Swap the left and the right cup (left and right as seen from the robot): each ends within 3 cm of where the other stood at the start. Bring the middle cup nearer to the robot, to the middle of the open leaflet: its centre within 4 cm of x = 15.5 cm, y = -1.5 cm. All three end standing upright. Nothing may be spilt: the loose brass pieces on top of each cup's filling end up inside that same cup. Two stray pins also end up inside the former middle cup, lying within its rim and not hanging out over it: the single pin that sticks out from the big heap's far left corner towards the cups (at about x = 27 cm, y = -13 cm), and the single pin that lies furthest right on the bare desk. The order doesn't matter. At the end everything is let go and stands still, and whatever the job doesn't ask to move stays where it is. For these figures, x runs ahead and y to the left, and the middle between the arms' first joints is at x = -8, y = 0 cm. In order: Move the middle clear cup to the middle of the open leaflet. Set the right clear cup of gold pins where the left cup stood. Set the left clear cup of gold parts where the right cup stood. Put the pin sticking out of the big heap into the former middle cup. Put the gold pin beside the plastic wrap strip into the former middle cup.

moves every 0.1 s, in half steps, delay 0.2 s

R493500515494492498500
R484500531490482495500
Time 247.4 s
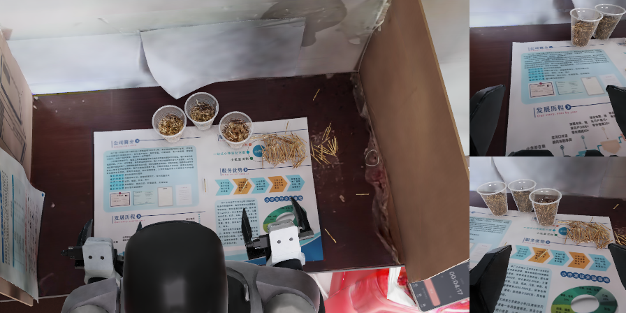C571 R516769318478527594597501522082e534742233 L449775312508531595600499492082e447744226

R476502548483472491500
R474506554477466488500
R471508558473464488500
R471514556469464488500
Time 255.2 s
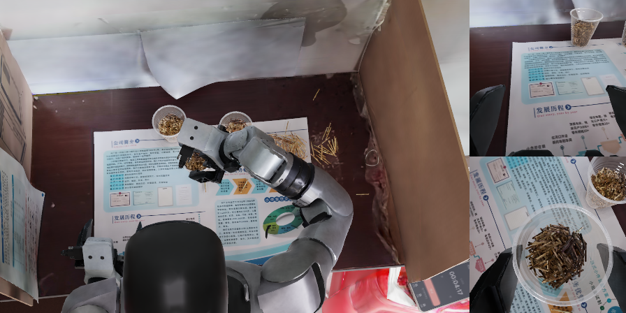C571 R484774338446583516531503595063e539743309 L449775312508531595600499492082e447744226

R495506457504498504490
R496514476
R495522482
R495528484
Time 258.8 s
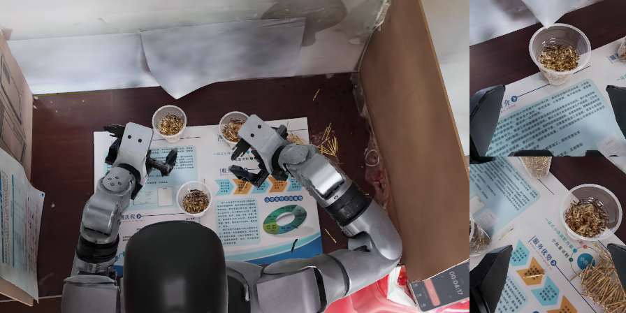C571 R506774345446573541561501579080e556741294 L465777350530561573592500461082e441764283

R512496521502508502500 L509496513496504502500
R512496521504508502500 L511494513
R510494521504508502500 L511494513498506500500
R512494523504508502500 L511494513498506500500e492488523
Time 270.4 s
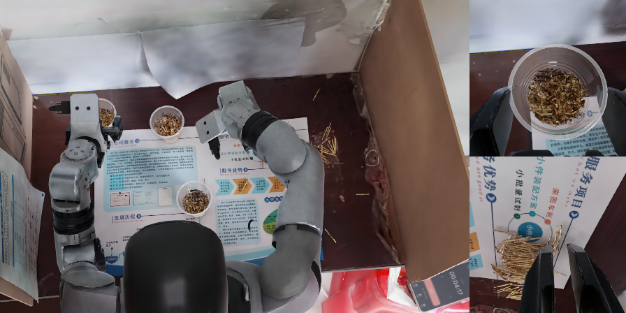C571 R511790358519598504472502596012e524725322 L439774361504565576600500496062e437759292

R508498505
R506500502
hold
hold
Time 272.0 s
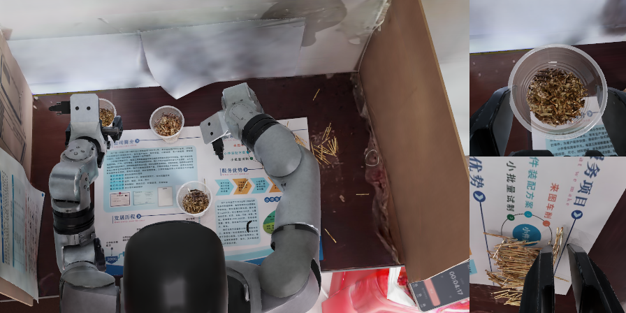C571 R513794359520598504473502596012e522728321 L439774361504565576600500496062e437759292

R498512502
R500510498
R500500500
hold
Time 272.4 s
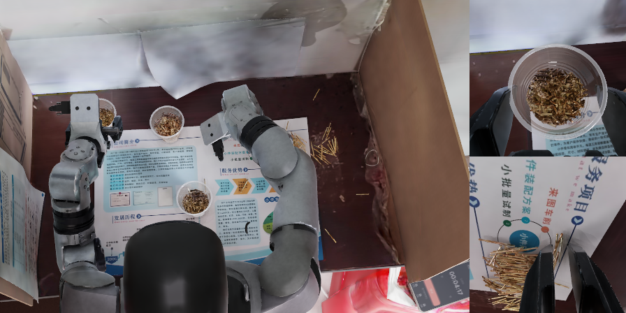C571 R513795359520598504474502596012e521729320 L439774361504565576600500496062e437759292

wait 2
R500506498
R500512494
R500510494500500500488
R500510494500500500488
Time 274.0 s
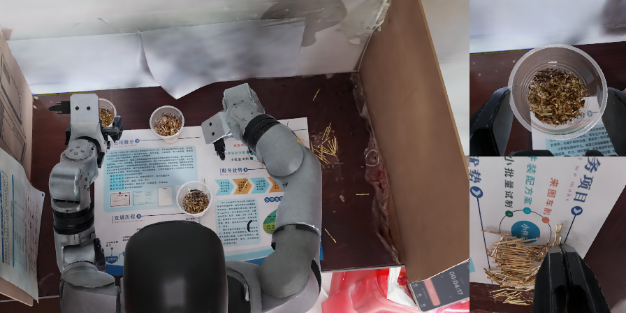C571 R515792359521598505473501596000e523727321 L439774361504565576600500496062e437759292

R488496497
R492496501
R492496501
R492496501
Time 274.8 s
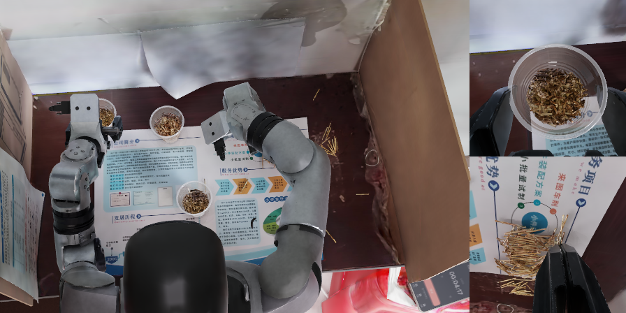C571 R514789357521598505473501596000e526724321 L439774361504565576600500496062e437759292

hold
hold
R485480483500500504508
R473462466498502506500
R455442440497502510500
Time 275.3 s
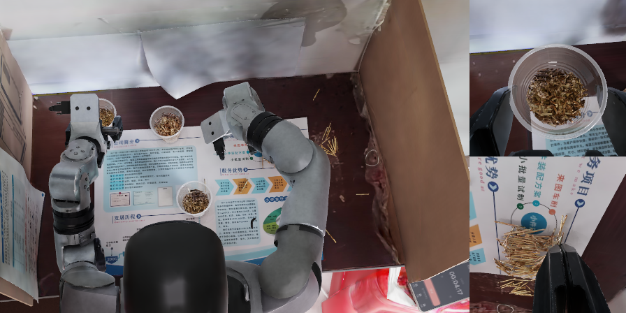C571 R514789358520598505474501596000e526723321 L439774361504565576600500496062e437759292

R440434423495502512500
R440444421495502514500
R442462423495502514500
R447472430495504512500
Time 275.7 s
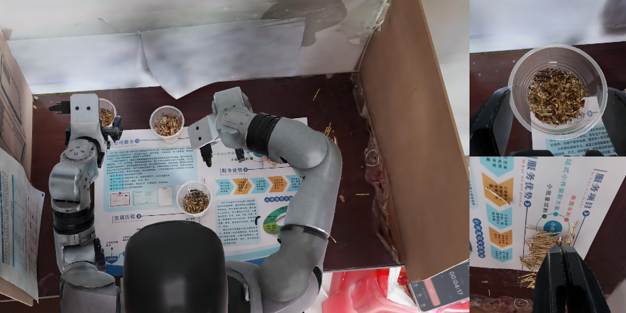C571 R505777347514599503475500597001e529716322 L439774361504565576600500496062e437759292

R465480457497502508500
R465490457499502508500
R463498455499502510500
R460500449497502510500
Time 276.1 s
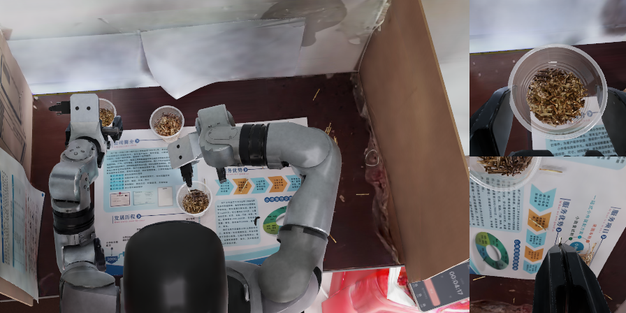C571 R498774338509600501477501597001e528715322 L439774361504565576600500496062e437759292

R467500459497502510500
R474500470499502508500
R480502474500502506500
R482502476
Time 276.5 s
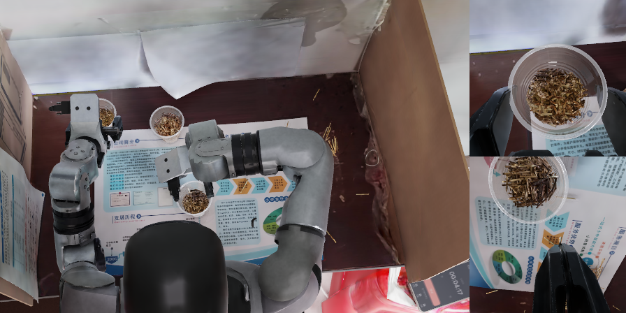C571 R492773331504600500478501597001e526718322 L439774361504565576600500496062e437759292

R486502479498500504500
R487502483
R489504483498500504500
R487504483
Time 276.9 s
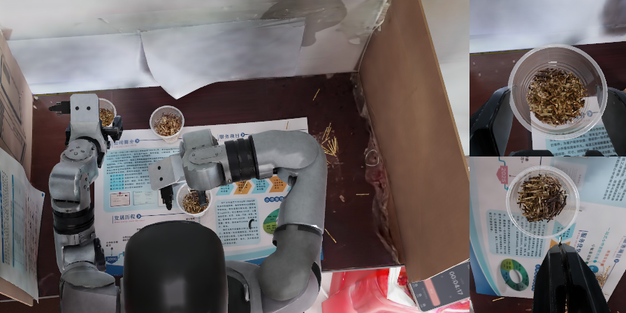C571 R489773328503600499478501598001e524720322 L439774361504565576600500496062e437759292

R489504483500500504500
R491502487
R495502488
R496500494
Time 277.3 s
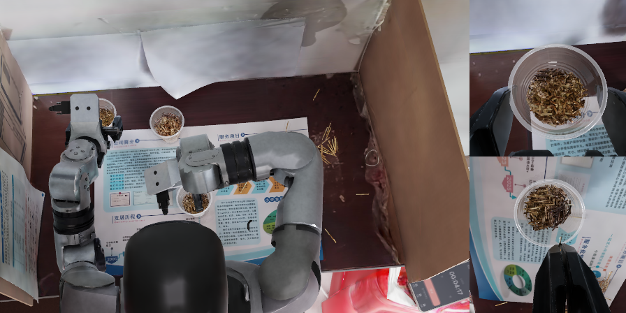C571 R487774326501600499478501598001e523721322 L439774361504565576600500496062e437759292

R498502496
hold
hold
hold
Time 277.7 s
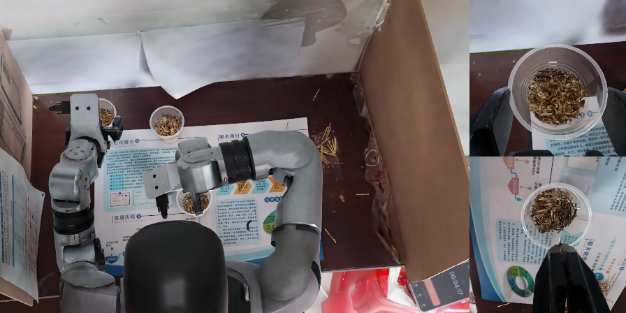C571 R487774324501600499477501597001e522720322 L439774361504565576600500496062e437759292

hold
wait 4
R484504495
R469508491
R469520489
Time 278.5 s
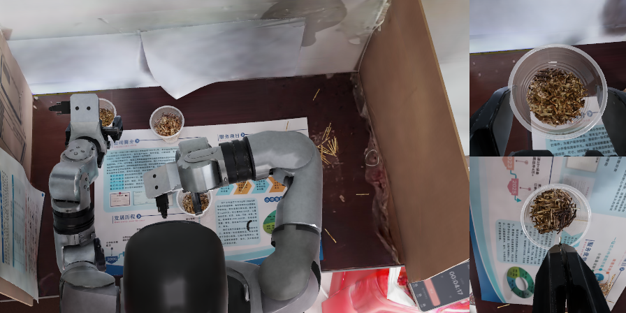C571 R486774324500600500477500597001e521721322 L439774361504565576600500496062e437759292

R476532494
R490536499
R496536502
R500522506502500500515
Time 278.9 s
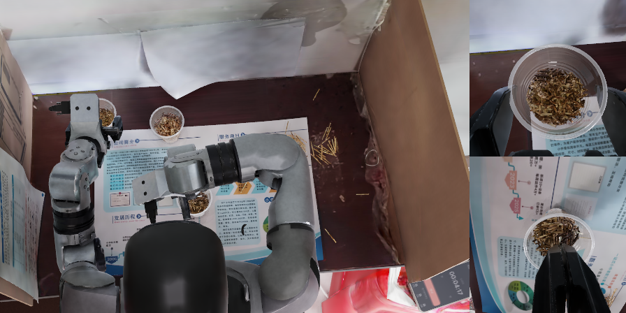C571 R482779322500600498477502597001e517723322 L439774361504565576600500496062e437759292

R500510504502500500515e500494502
R500502504502500500509e500488502
hold
hold
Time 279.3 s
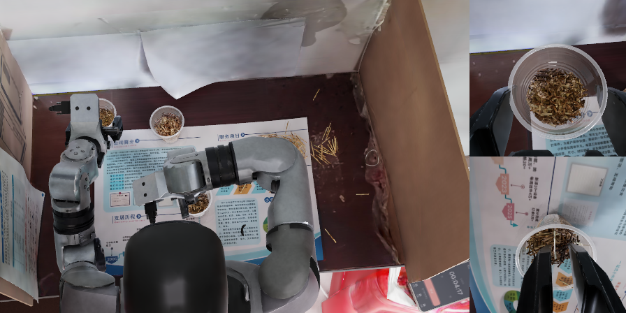C571 R481782323500600499478501598014e517725322 L439774361504565576600500496062e437759292

hold
hold
hold
R500472502 L509486509500508500490
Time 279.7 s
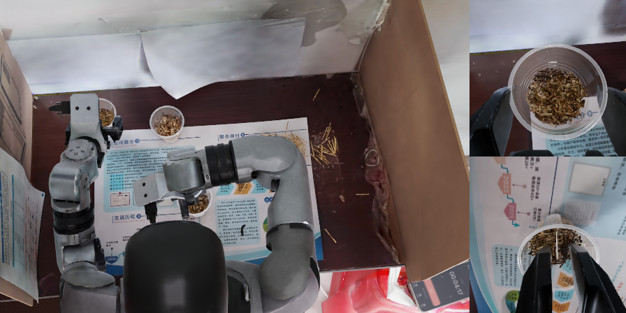C571 R482782323500600499478501598015e517723322 L439774361504565576600500496062e436759292

R500444500 L519474518500518500490
R530444500500502498500 L530464524500528498490
R558462497498502498500 L538464525498534498490
R566478497498504496500 L534470523498530498490
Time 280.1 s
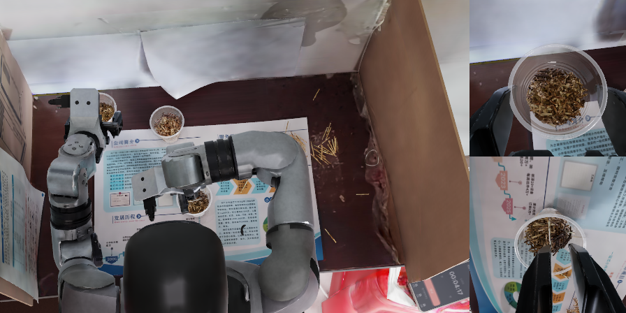C571 R483775325500600501479499598015e519719322 L441770364509564576599501488062e435756295

R565494495498502496500e557468494 L545478516498528498490
R569508495496502496500e557468488 L558484509498526498490e490474519
R581516496496504494500 L568482505498528498490e494476520
R551516492 L546488502500518498490
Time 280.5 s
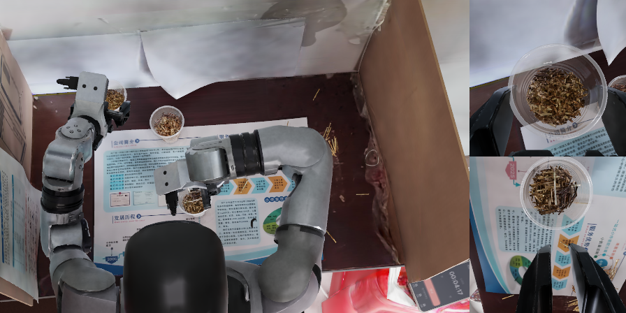C571 R494772325503600501483500598015e527715322 L447765366521565573596500473062e431751299

R551514494498500496500 L554496496500518498490
R562516501500502496500 L563498493500518498490
R582518502500504496500e559478471 L583496489500522498490
R552516498e536482481 L557494492500514498490
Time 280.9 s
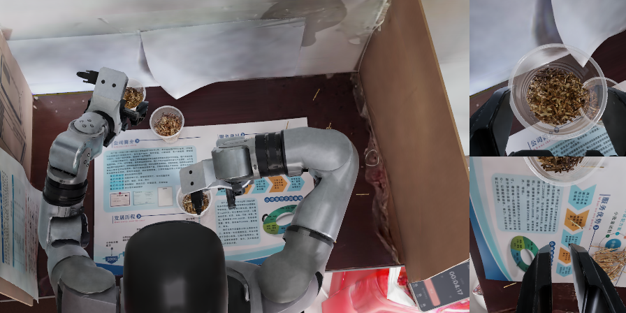C571 R507774326505600500486500599015e537711319 L458765366531565569591500459062e432749302

R552516498498500496500 L555494492502514500490
R560518499498502496500 L561494493502516500490
R582518504500504494500 L583494489502522498490e521492516
R554514502 L555496492500516500490e507490511
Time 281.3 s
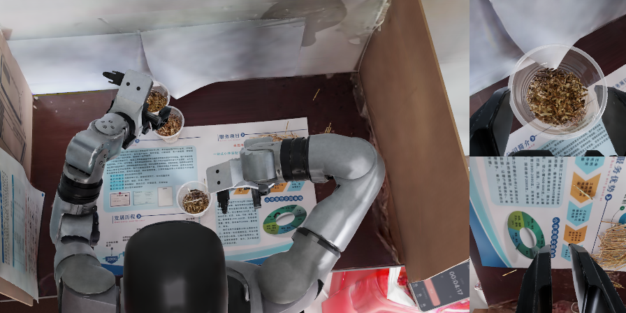C571 R518776326507600500489501599015e545708314 L469764364538565565587499450062e436749303

R554516500498500494500 L557498490500516498490
R562518501498502494500 L565496491500518498490
R582520502499506492500 L581494490500520498490
R556518500 L557494494500514498490
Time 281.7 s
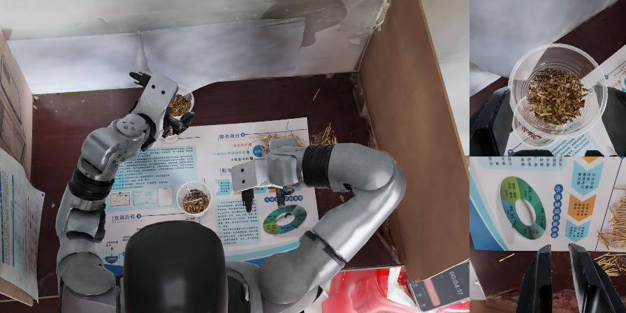C571 R528778327510600500491501600015e551707309 L480765362544565561581500442062e439748305

R558520501498502494500 L553502494500514498490
R566524501498504494500 L559506495502516498490
R584526503499506492500 L577506492502520498490
R556520500498502494500 L557500494502514498490
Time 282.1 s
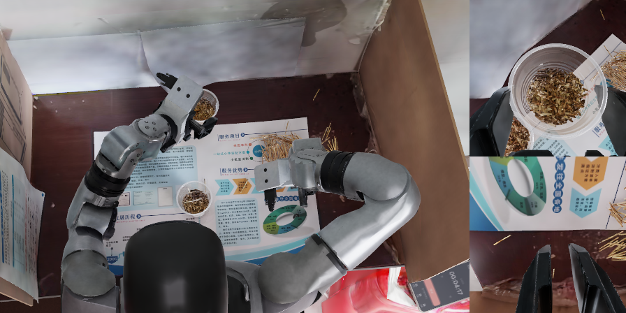C571 R539781327512599500494501600015e555707305 L490765360551566556575499434062e443748307

R558522501498504494500 L540520499502508500490e510496505
R566526499499506492500 L536542499502506500490e506506496
R580528500501508490500 L542552497500506498490
R560520501501506492500 L532536497
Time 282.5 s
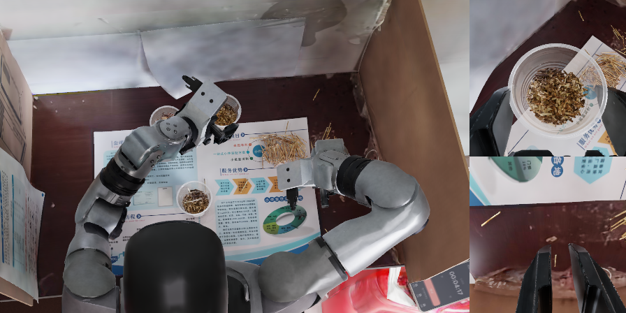C571 R550785328515599499497501600015e558708302 L498770359554566553570500428062e447748308

R546516500500504494500 L520532502
R536514499 L514530503
R536514497498504496500 L512532503
R532512499498504496500 L512524503
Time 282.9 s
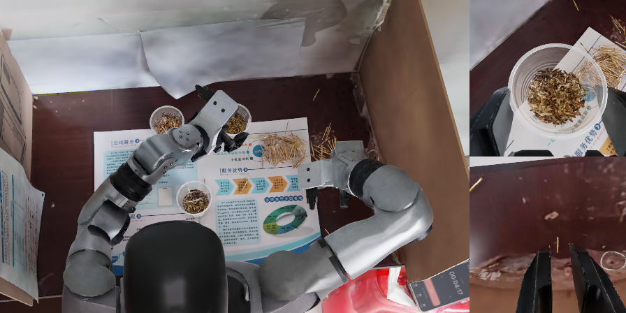C571 R557787329518598499499501600015e559709300 L502777358555566551568499427062e448749307

R528510496 L510518503
R522510496 L508514503
R516508495 L508506503
R512506495 L508504503
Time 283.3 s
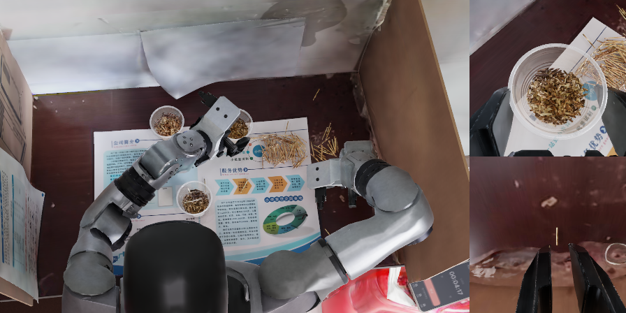C571 R561789329519598499501501600015e559710300 L503782358555566551569499427062e448751305

R509506493 L508506503
R507506492 L506510502
R507506492 L506510502
R507504492 L504506502
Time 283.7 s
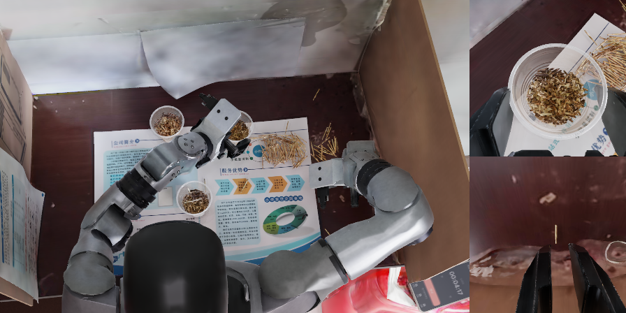C571 R562789329519598499501500600015e559710300 L503785359555566552569500427062e449752305

R506502494 L502504500
R504502496 L500504498
L500504498
L500504498498500500515
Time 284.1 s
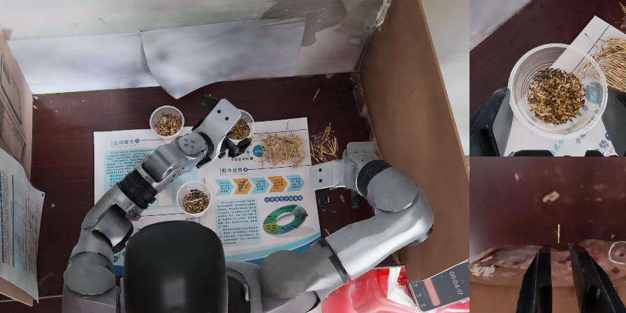C571 R562789329519598498501501600015e559710300 L504785359556564552568500427062e449752304

L500504498498500500515
L500502498498500500511
hold
hold
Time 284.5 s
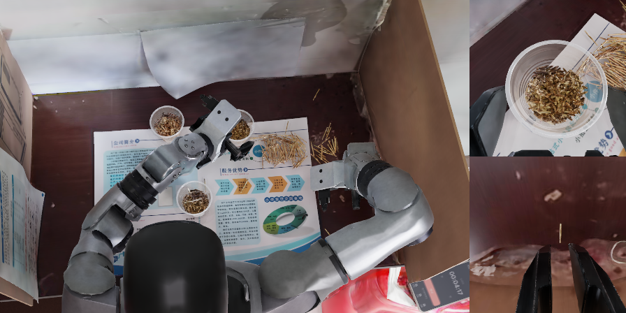C571 R562790328520598498501502600015e559710300 L504785359556565552568499427074e449752304

L502496502
L502496502
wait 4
R506516502 L483480485
R510532505500498498500 L466462469
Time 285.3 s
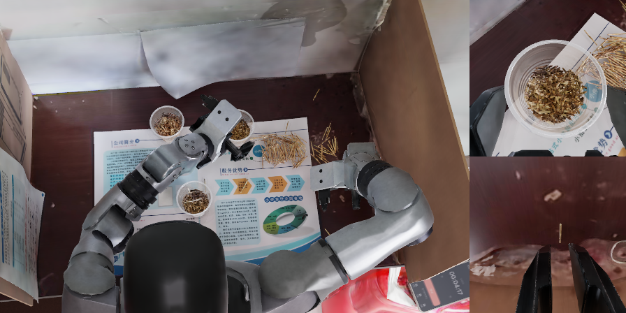C571 R562790328520598498501502600015e559711300 L504785359556565552568499427075e448752304

R508528505 L474464470
R502518506 L466466475500492498500
R500514502 L449466480498482498500
R498514500 L445466482498480500500
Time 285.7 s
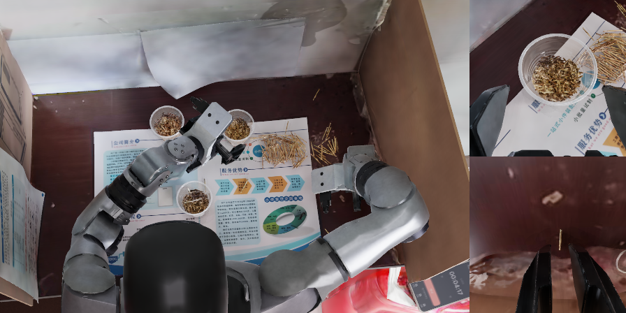C571 R564794329521598499499502600015e558713302 L499780355555565553569500428075e444753302

R496514498 L442470493500472500500
R494516496 L433480505500462500500
R494514494 L427484508498456498500
R494512494 L423484510498454500500
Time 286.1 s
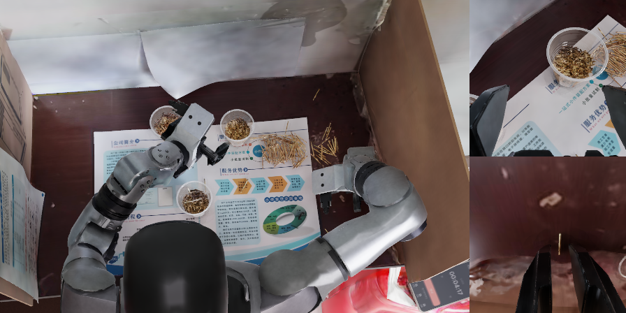C571 R564795329521598499500501600015e558714302 L490775354547565560579500439075e443756299

R493512491 L419484510498454500500
R493512489 L417488509498454500500
R493512489498500502485 L413490511498456502500e499506492
R493512489498500502485 L413494509498456502500e492502495
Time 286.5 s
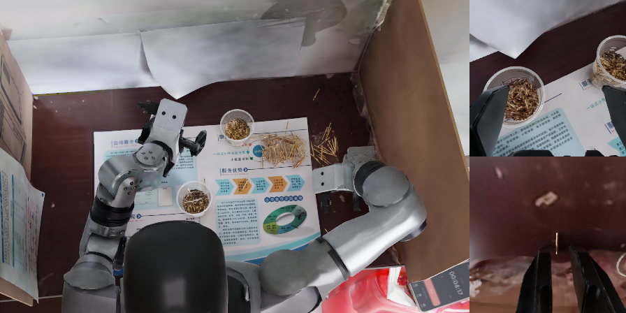C571 R565795329522598500501500600014e558714302 L477772357529564571593499463075e446759296

R493512483494500504500 L444498504498472500500
R493512481492500503500 L448498504500474498500
R493512481492500503500 L439500507498472500500
R494512479492500503500 L441502505498474500500
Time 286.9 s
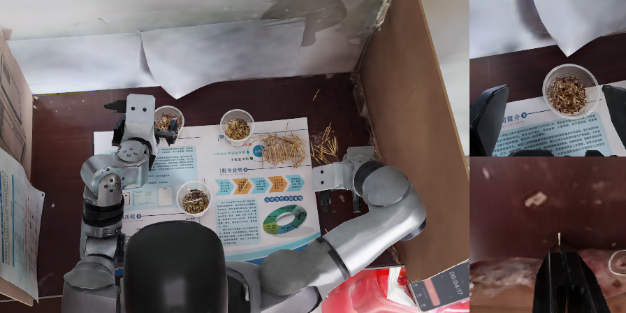C571 R565795331522598503500497600000e558714303 L463769359509564576599500488075e446759296

R493504481492500503500 L443504506498476500500e470496498
R493496483492500503500 L447504506498478502500e464494497
R495492486492500503500 L453504506498480500500
R498486496 L472506502498486498500
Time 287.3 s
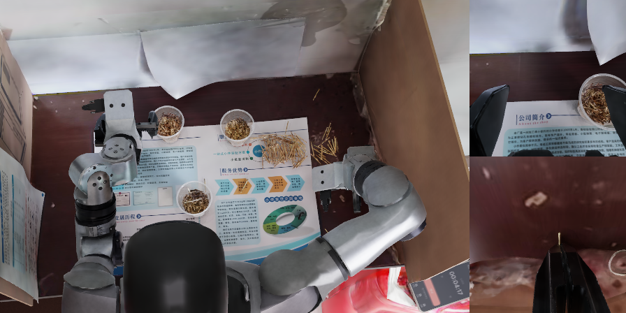C571 R565795331522598502500498600000e558714302 L452769361496564577600500505075e444759296

R500486502 L476502502500490500500
R498484498 L478502502498490500500
R498484494 L478504502498492500500e476494498
R498482494 L480504502498492500500e474492498
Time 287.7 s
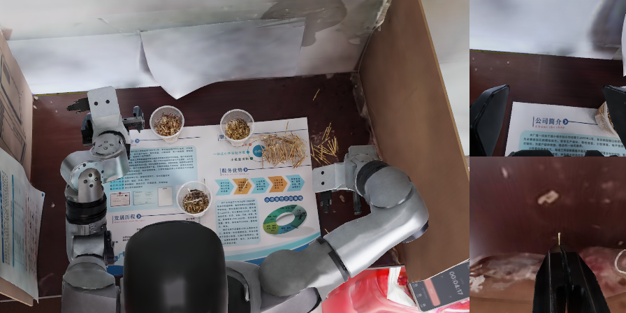C571 R564794329520598499500501600000e558713302 L446769362490564576599499514075e440758296

R498484494 L488504501498496500500
R496484494 L496508500498496500500
R498484494 L488506499498494502500
R498486496 L488504499
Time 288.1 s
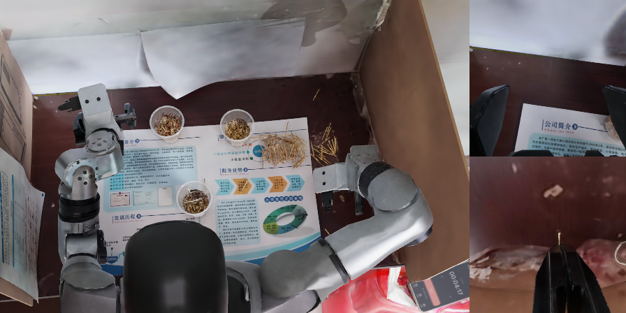C571 R564791328520598499500501600000e559711300 L442769363486564575598499520075e438757296

R498492498 L490504499
R496496500 L494502500
hold
hold
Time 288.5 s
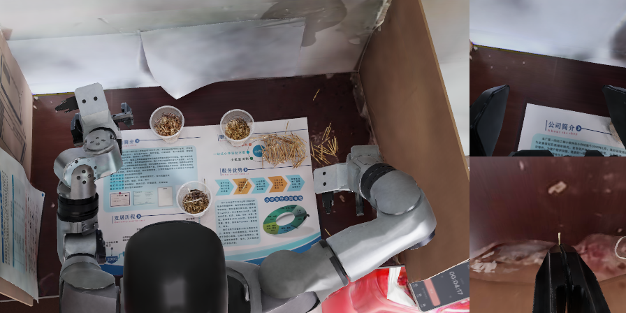C571 R564789327520598499500501600000e560710299 L441769363484565575598499522075e437757296

hold
R474486500500498502508
R450476498500496504500
R430468496500494506500
R420468494500494506500
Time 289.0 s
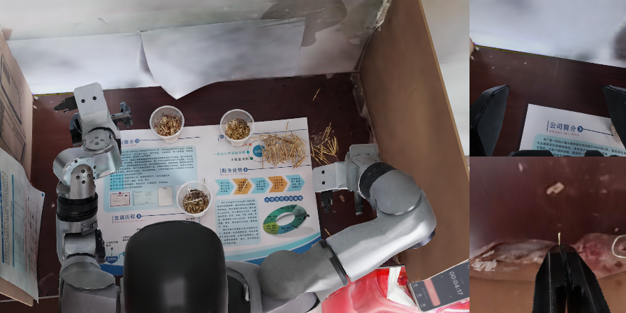C571 R562788328520598500500501600001e559709299 L440769363483565575598500522075e437757296

R420466492498496506500
R418466492497494508500
R418466492497494508500
R418466492497494508500
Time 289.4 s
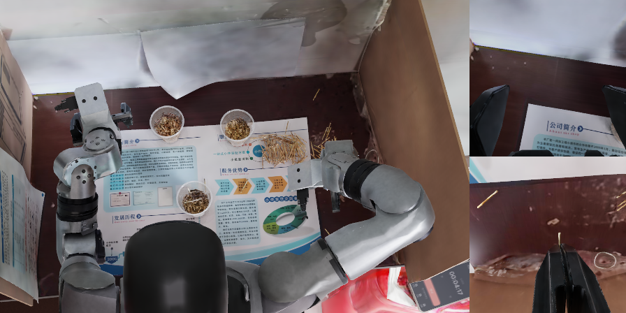C571 R550782328518598501496500600001e558706300 L440769363483565574598500522075e437757296

R416470491497494508500
R414474493497494508500
R414478493497494508500
R412484495499494508500e465516541
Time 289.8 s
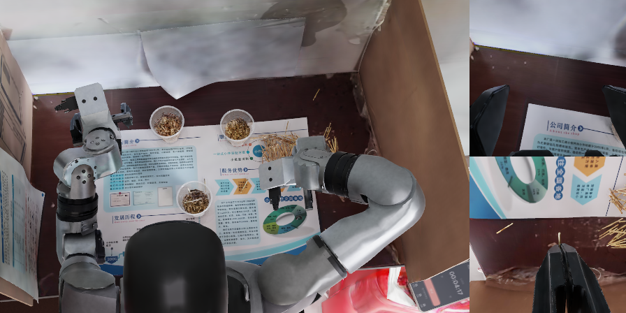C571 R536777327514599500492501600001e554705305 L440769363483565574598500522075e437757296

R412488495499494508500e461522541
R412490497501492510500
R412492499501494508500
R412498497499494508500
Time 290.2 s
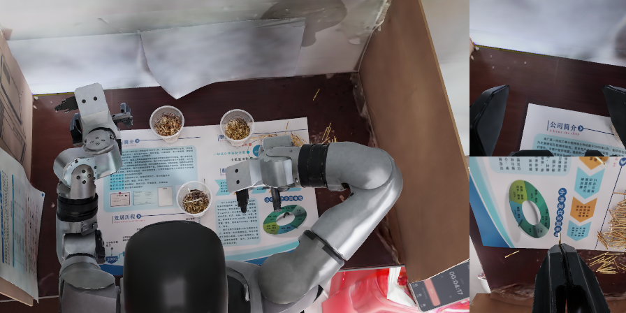C571 R521775325510599499487503599001e547707312 L440769363483565574598500522075e437757296

R412498497499496508500
R420498500501496508500
R426498498499496508500
R438498499499498508500
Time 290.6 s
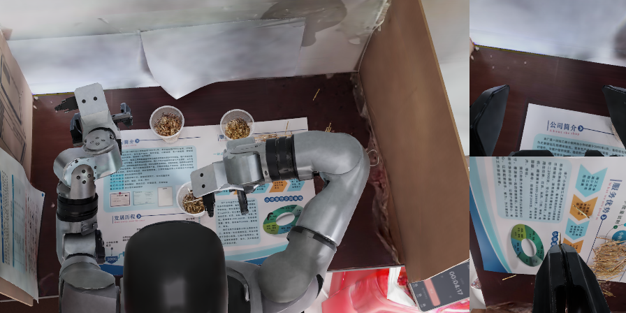C571 R504775325506600499481502598001e536712319 L440769363483565574598500522075e437757296

R448498498500498506500e459490511
R460496499e467482507
R466498495498498504500
R472502494
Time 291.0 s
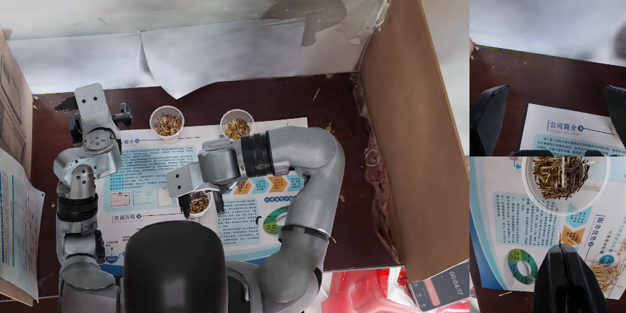C571 R495775325503600500479500598001e529713322 L440769363483565574598500522075e437757296

R474500496
R474496498500498504500
R476496500e482482501
R476496500e482478501
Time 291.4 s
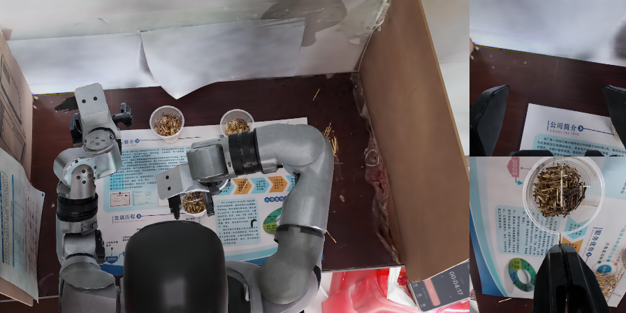C571 R492776324503600499479502598001e525712322 L440769363483565574598500522075e437757296

R476498496498498504500
R483500493
R488498497
R492496497
